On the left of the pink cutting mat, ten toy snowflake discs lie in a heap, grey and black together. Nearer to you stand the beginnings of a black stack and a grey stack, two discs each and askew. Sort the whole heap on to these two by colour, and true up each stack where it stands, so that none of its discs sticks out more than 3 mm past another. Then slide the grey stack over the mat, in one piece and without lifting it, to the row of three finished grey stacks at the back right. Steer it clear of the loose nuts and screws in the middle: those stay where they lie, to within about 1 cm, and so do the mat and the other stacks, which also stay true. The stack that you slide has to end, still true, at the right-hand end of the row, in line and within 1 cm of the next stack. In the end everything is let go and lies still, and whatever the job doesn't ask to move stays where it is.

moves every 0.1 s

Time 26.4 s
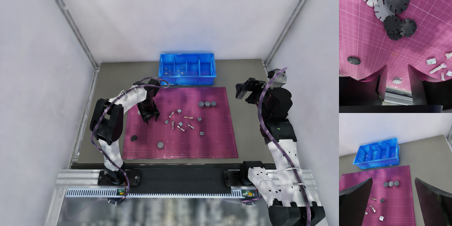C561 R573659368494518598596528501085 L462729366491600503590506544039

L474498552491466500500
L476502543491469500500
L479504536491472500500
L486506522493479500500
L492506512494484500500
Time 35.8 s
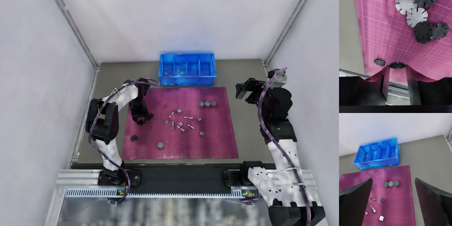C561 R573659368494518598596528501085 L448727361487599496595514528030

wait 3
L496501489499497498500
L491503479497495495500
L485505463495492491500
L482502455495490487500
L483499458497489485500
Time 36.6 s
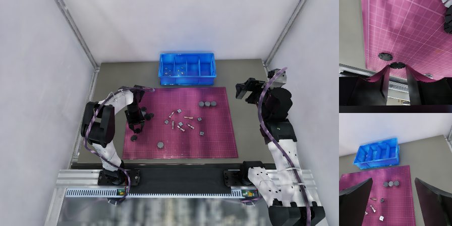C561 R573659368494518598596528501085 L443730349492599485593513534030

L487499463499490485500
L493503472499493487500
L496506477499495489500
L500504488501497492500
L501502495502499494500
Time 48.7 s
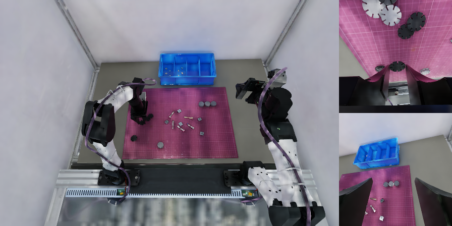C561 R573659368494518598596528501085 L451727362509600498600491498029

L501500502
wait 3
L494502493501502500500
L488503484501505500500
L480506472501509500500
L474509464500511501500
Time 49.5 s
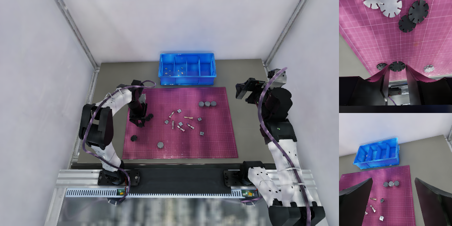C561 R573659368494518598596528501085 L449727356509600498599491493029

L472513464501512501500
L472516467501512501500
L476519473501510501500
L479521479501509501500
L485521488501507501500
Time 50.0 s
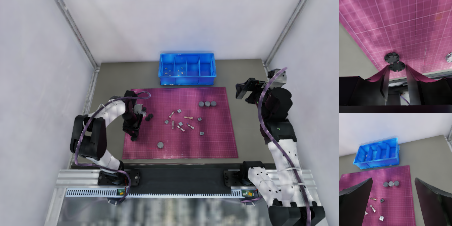C561 R573659368494518598596528501085 L441731344508600497598491481029

L489521493501505501500
L492515497
L493511498
L493509498
L493508496
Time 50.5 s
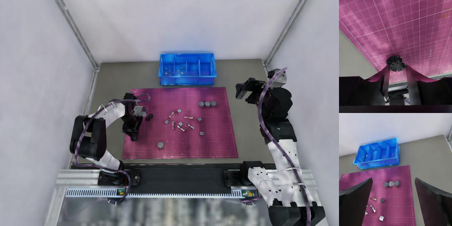C561 R573659368494518598596528501085 L440734344509600499597491477029

L493508495
L494507495
L496504498
L498502500
hold
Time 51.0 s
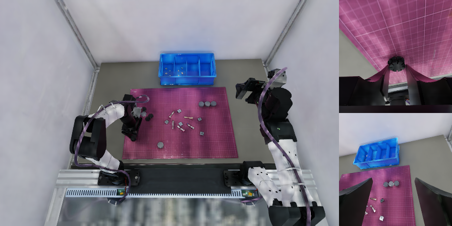C561 R573659368494518598596528501085 L439736343509600499597491477029

hold
hold
hold
hold
hold
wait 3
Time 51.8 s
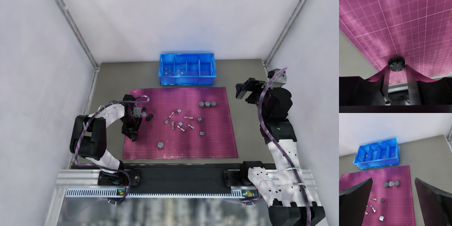C561 R573659368494518598596528501085 L439736343508600498597492477029

hold
hold
L500500499500499500514
L500500499500499500509
L500495499500499500506
L500491499
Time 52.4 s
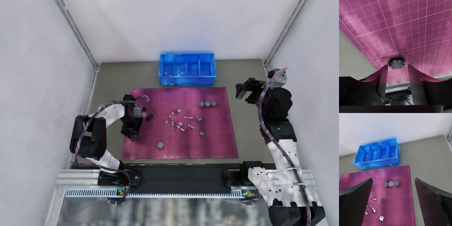C561 R573659368494518598596528501085 L439736343508600498597492477038

L500485499
L500479500
L507475511502501500500
L513472522503503500500
L522476536504505501500
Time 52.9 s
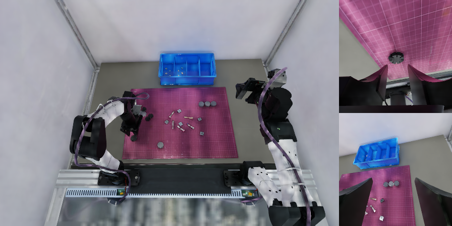C561 R573659368494518598596528501085 L440730346508600498597492476038

L530483541502507502500
L535493544499508504500
L536497545499509504500
L535500547500508505500
L534502546501508505500
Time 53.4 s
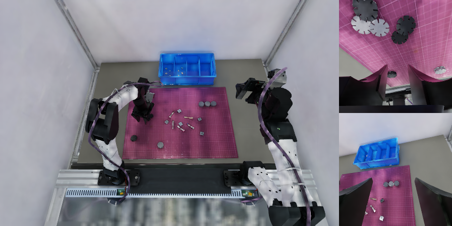C561 R573659368494518598596528501085 L453730366504600499594496465038

L530505539501507504500
L526508532500507504500
L517509519500505503500
L512510512500504502500
L507505505500503501500
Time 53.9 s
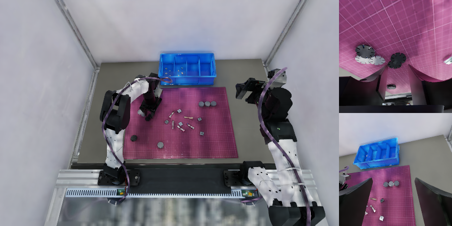C561 R573659368494518598596528501085 L459736376500600497592499460038

L506499505
L506496506503502500500
L506494506503502500500
L506494505503502500500
L507494505503502500500
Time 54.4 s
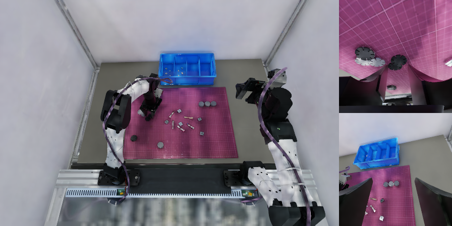C561 R573659368494518598596528501085 L460736376499600497592499460038

L506495504502502500500
L504496503
L501498501
hold
L499500498
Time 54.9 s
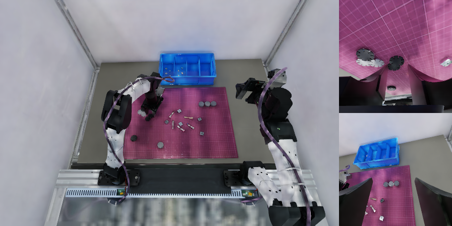C561 R573659368494518598596528501085 L461735378500600500591500458038

L499500498
hold
hold
hold
hold
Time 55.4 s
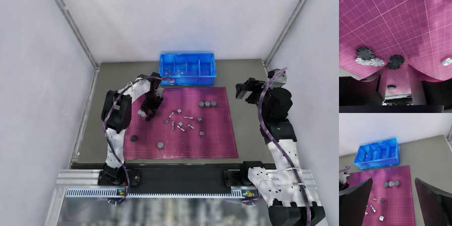C561 R573659368494518598596528501085 L461735377499600499591500458038

hold
L500504501
L500507501
L500509502
L500510502
L500510503
L500510503
L500509502
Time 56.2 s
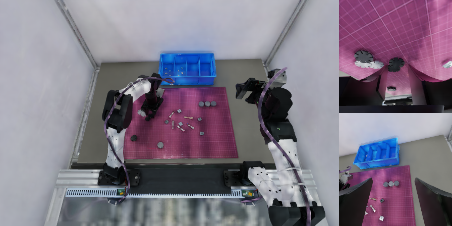C561 R573659368494518598596528501085 L461737377499600498591500458038

L500508502
L499508500
L499508499
L499507499
L498507499
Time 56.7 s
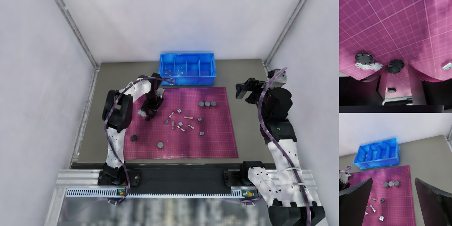C561 R573659368494518598596528501085 L461737378500600499591500458038

L498507498
L498505498
L499503499
hold
hold
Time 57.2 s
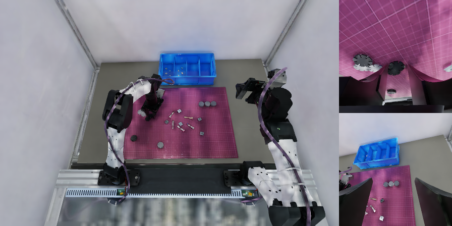C561 R573659368494518598596528501085 L461738378499600499591500458038

L499501500500500500486
L499501500500500500486
L499501500501500500490
L499501500501500500495
L499501500501500500495
L499501500500500500494
L499497500500500500504
L499494500
L499486500
L499479500
L495471496501499500500
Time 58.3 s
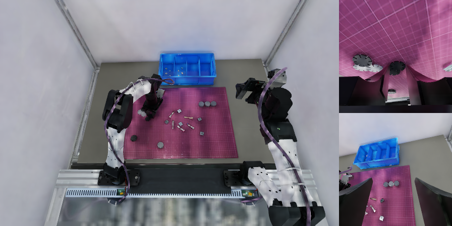C561 R573659368494518598596528501085 L461738377499600498591500458030

L492463493501497500500
L484462483502494499500
L475461474503491499500
L469467467503489499500
L469475468503488498500
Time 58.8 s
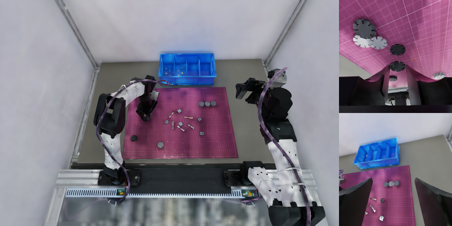C561 R573659368494518598596528501085 L453731367498600496593500463030

L476483476503489498500
L482489482504491498500
L492489493504493498500
L498489500505495498500
L502487505505496498500
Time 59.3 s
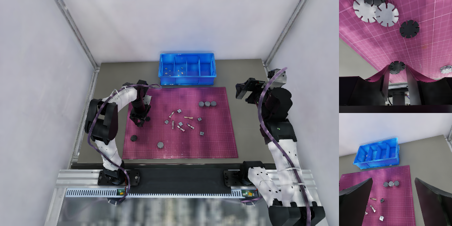C561 R573659368494518598596528501085 L447731360498600495595500470030

L502488505505497498500
L501487503504497498500
L501487503504497498500
L501488502503498498500
L501492501
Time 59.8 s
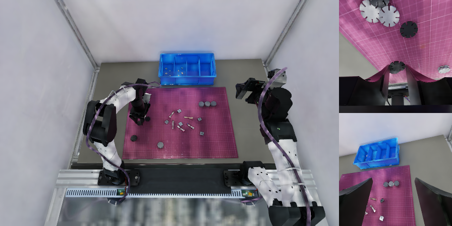C561 R573659368494518598596528501085 L447728362500600499596500472030

L500497500
hold
hold
hold
hold
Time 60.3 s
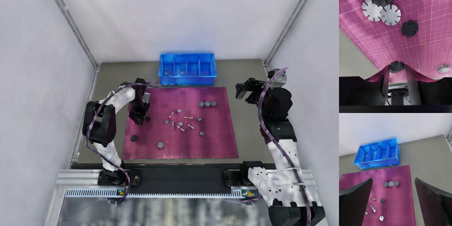C561 R573659368494518598596528501085 L447727362500600500596500472030

hold
hold
hold
L502500501
L502500501
L501501501
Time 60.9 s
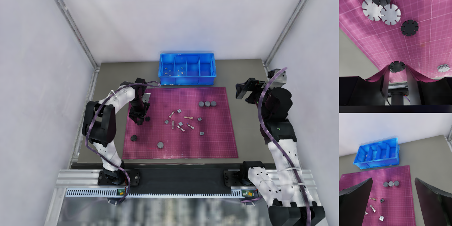C561 R573659368494518598596528501085 L447727362500600499596500472030

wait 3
L495504489501500500500
L489506477
L483510464502501500500
L479508458504501499500
L481509466507502498500
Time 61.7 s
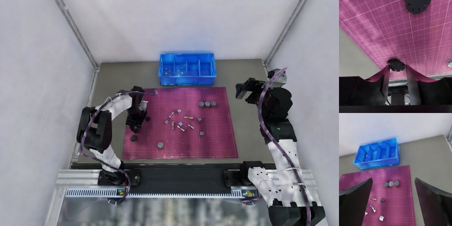C561 R573659368494518598596528501085 L442730349499600497596500473030

L484512474508502498500
L490516486506502499500
L493517493505502499500
L497512500505502499500
L498508502504501499500
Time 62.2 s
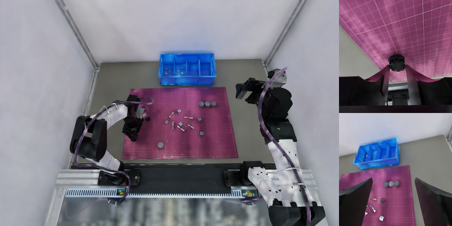C561 R573659368494518598596528501085 L439735343500600500596500472030

L499504502504501500500
L499502501503501500500
L498502500
L498502499
L498501499
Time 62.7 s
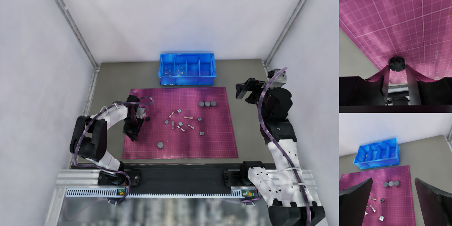C561 R573659368494518598596528501085 L439736343501600501596500471030

hold
hold
hold
hold
hold
hold
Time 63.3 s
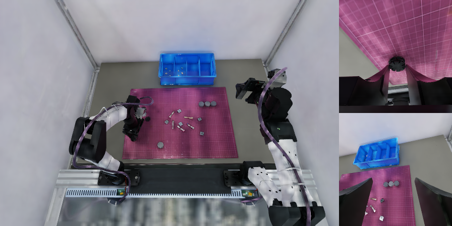C561 R573659368494518598596528501085 L439735344501600503596500471030

L499501499500500500514
L499501499500500500509
L500496499500500500506
L500490501
L501484501
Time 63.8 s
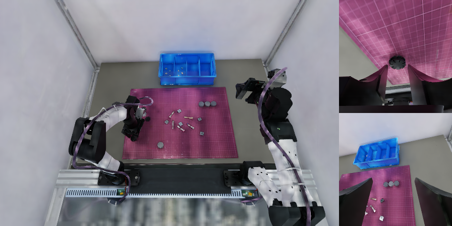C561 R573659368494518598596528501085 L439735343501600503596500471038

L500480501
L507477511
L513476521
L523481536498501500500
L530490543495501501500
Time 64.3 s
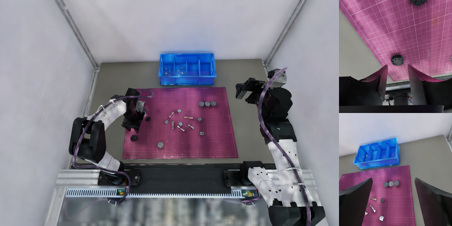C561 R573659368494518598596528501085 L442727352502600507595500470038

L536502546493501502500
L537508546493500502500
L533512540494499502500
L529514535495499502500
L520517521496499501500
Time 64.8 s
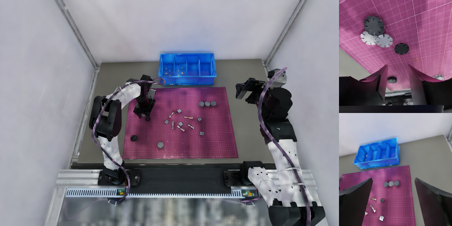C561 R573659368494518598596528501085 L454731371501600502595500468038

L514518511496499501500
L509513502497499501500
L508508503
L509504504
L509502504
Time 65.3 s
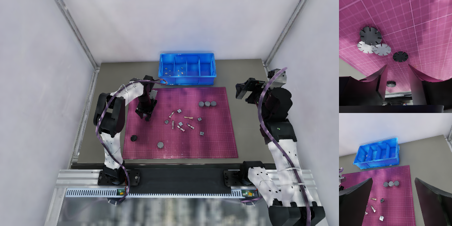C561 R573659368494518598596528501085 L454734372500600499595500469038

L509502504
L509502504
L507503503
L503503501
hold
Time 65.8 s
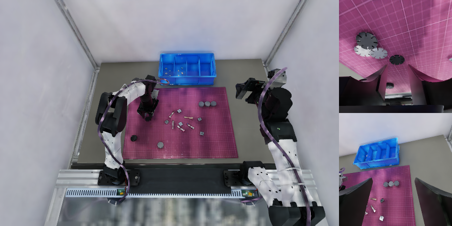C561 R573659368494518598596528501085 L456735373500600499595500469038

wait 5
L499502501
L499505502500499500500
L499508502
L499509502
L499509501
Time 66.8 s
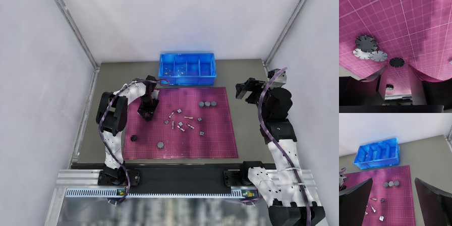C561 R573659368494518598596528501085 L457736373500600500595500469038

L499508500
L498508499
L497507498
L497507497
L497506496
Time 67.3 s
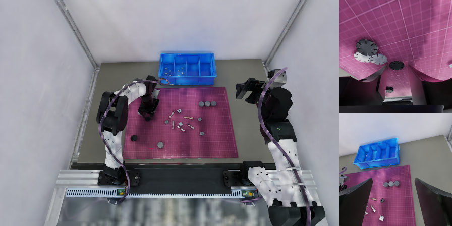C561 R573659368494518598596528501085 L457737374501600501595500469038

L497506495
L497506495
L497505495
L497505495
L497505495
L498503496
L499502498
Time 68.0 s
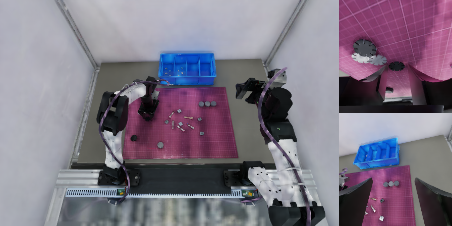C561 R573659368494518598596528501085 L457738373500600500595500469038

hold
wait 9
L499501499499499500486
L499501499499499500486
L498500499499499501490
L498500500500500501494
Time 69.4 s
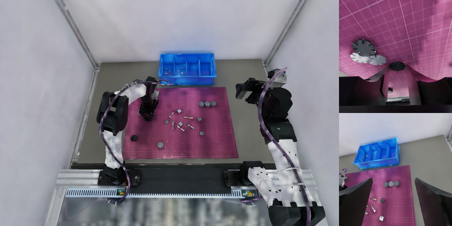C561 R573659368494518598596528501085 L457738373501600500595499470030

L498500500500500501494
L498500500500500501494
L498497500500500501504
L498493500
L498486500
L498479500
L495470496
L492461494501499500500
L485460488503498499500
L478459483505497498500
